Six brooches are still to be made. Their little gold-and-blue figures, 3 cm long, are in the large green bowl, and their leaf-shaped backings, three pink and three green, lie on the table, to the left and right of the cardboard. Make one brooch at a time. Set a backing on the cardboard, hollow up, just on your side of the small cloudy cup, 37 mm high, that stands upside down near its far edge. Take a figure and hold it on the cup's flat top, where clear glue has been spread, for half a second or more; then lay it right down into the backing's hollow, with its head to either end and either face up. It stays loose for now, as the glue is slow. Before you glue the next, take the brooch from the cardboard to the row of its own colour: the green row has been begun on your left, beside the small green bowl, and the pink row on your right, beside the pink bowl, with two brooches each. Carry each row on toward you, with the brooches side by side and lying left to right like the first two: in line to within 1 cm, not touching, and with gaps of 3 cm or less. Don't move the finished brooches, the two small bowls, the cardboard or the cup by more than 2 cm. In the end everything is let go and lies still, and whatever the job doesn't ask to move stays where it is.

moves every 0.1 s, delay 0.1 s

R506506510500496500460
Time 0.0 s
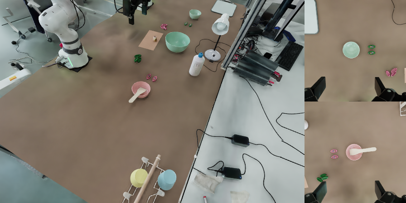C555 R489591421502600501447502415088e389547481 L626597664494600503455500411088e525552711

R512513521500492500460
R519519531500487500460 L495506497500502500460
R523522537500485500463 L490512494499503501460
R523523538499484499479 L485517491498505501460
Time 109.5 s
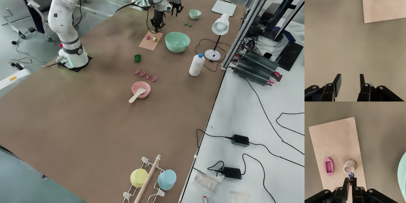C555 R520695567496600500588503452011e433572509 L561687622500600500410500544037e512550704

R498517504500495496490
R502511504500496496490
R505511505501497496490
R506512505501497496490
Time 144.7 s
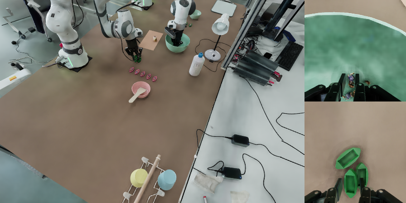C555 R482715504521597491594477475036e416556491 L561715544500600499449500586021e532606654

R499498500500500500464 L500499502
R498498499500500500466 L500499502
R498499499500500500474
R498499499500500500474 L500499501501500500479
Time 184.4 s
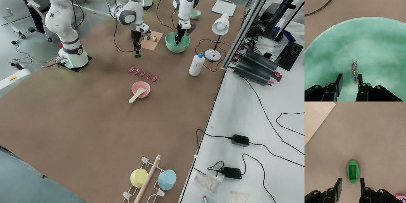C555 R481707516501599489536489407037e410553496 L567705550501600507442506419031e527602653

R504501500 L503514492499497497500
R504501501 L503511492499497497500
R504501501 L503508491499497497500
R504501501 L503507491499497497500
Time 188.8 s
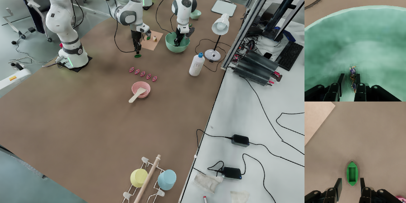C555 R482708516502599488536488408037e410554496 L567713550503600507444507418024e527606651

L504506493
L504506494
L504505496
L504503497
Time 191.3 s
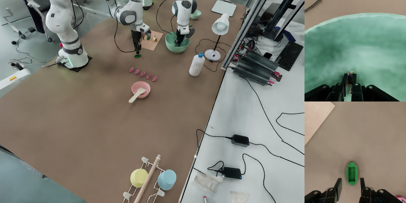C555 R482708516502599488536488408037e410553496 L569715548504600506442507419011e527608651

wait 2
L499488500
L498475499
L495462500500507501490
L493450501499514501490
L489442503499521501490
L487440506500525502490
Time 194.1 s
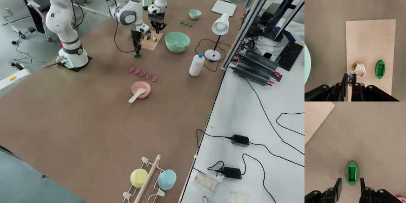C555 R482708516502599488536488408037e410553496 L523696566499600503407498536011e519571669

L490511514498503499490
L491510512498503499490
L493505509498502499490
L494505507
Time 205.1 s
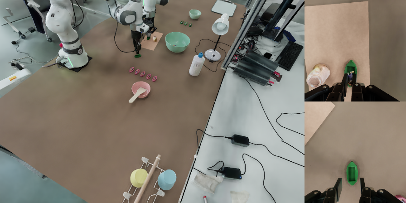C555 R482708516502599488536488408037e410553496 L506712577500600501408500539011e515571668

L500500498
L500499498
L500500497500501501490
L499501495500502501490
L499501495
L499501496
L499501497
L500500498
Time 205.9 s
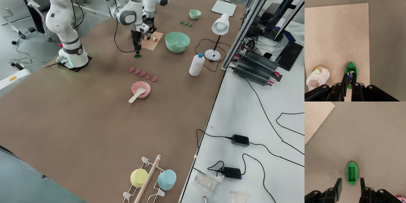C555 R482708516502599488536488408037e410553496 L505712576500600500408500539011e515571667

L500501498
L500503498
L500505498
L500506499
L500505499
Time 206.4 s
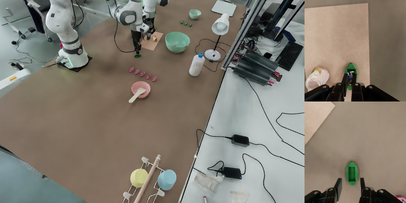C555 R482708516502599488536488408037e410553496 L505713576500600501408499539011e515572667

L501503499
L501501498
L501500499
hold
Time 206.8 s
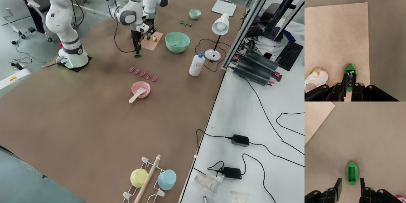C555 R482708516502599488536488408037e410553496 L505714576499600501408499540011e515572666

hold
hold
R502506499504501501500 L501500500500500499529
R503511498508502502500 L501500500500500499529
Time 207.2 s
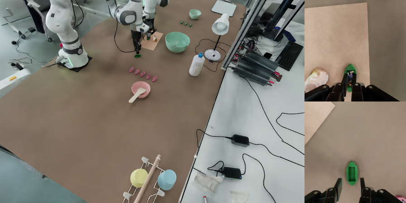C555 R482708516502599488536488407037e410553496 L505714576499600501408499540011e515572666

R503511497508501502500 L501500500500500499529
R504515496508501502500 L501500500500500499519
R504518499507501502500 L501500500500500499506
R503518502506501502500
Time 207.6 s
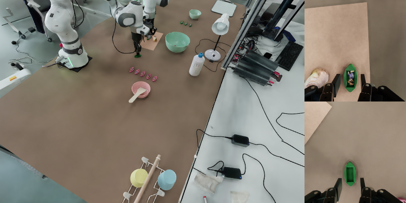C555 R483708514502600495534495406037e411554494 L505714576500600501409499541040e515572666

R503520504505500502500 L500501500
R502520505503500502500 L500502500500500500500
R502520505502500502500 L499503500
R503519505 L499505500500502500500
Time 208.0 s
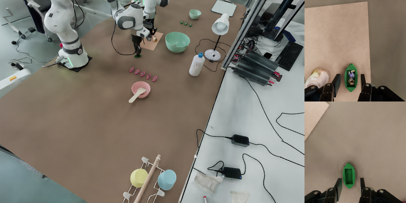C555 R483711514501600498534498406037e413555493 L506714576500600501409500541040e515573666

R504518505 L499506500
R505515504 L499505499
R506513503 L499503499
R506511503
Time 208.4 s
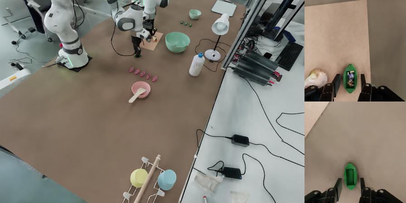C555 R482713514500600499534499406037e415556493 L505716576500600501409499542040e516573666

R507510502
R507510502
R507509502
R506508502
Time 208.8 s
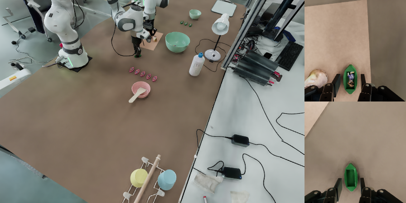C555 R482714515500600500534500406037e416556493 L505716576500600501409499542040e516573666

R504505500
R502502499
hold
R499497499
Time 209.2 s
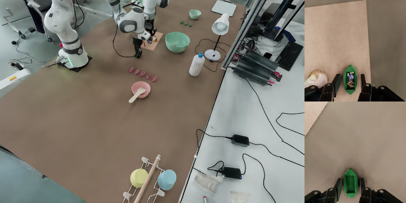C555 R484717515499600500534500406037e419558493 L505716576500600501410500543040e516573665

R499497500
R499497500
R499497500
R499497500
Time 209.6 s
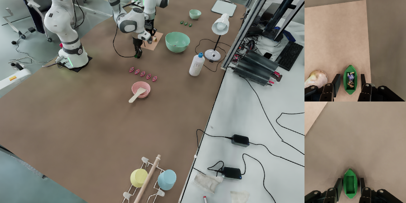C555 R484717515499600500534500406037e419558493 L505716576500600501410500543040e515573665

R499497500
R499497500
R499497500
R499497500
R499497500
R498497500
R497498500
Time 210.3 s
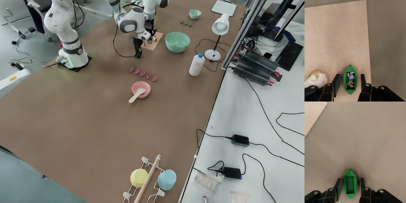C555 R484716515500600500534500406037e419558493 L505716576500600501410500543040e515573665

R497499500
R496500500
R496500500
R496500500
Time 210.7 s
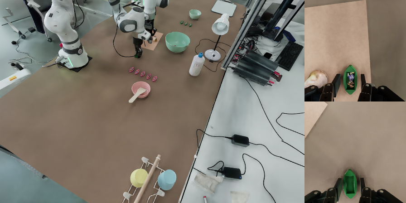C555 R484716515500600500534500406037e419558493 L505716576500600501410500543040e515573665

R498500500
hold
hold
hold
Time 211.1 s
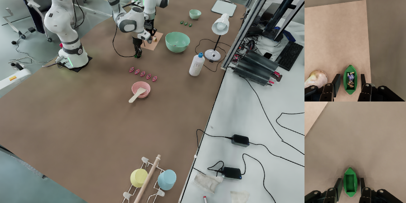C555 R484716515500600500534500406037e418558493 L505716576500600501410500543040e515573665

hold
L500501500
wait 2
R500500500500500500463 L500501500500500500460
R500500500500500500463 L500500500500500500460
R500500500500500500465 L500500500500500500460
R500500500500500500475 L500500500500500500475
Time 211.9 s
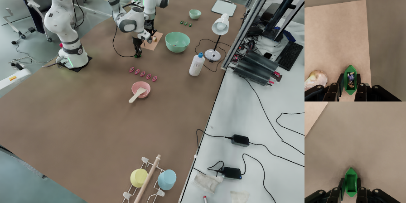C555 R484716515500600500534500406025e418557493 L505716576500600501410500543025e515573665

R500500500500500500475 L500500500500500500475
R500500500500500500475 L500500500500500500475
R500488501 L501488502
R501476503 L503476505
R502475508500495500490 L510475519
R503478512501490500490 L516477534
R504485514501487501490 L521481548
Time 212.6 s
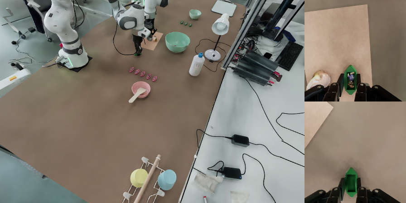C555 R484711517501600499536498407025e415556494 L506713575500600499410500543025e516572667

R504493516502484501490 L524486558
R506498517502483502490 L525488560
R509501518502483502490 L524489560
R509501513502487502490 L516489547
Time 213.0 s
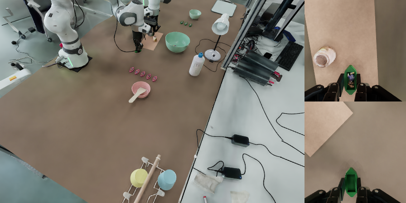C555 R484708522501600498549498413025e412554495 L514712586500600501410499543025e517567673

R511503514502487502490 L517489545
R512504516502485502490 L520490544
R513505519502483502490 L525490548
R512507516502487502490 L519491540
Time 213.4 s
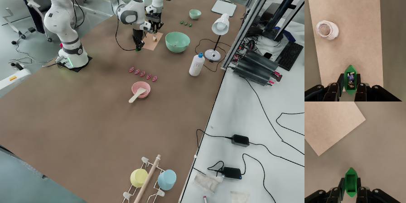C555 R485707525501600498560498420025e412554495 L521712596499600501410499543025e519563679

R512509517501486502490 L522490541
R513510518501484502490 L523490542
R514510521501482502490 L527491545
R513510518502486502490 L521491538
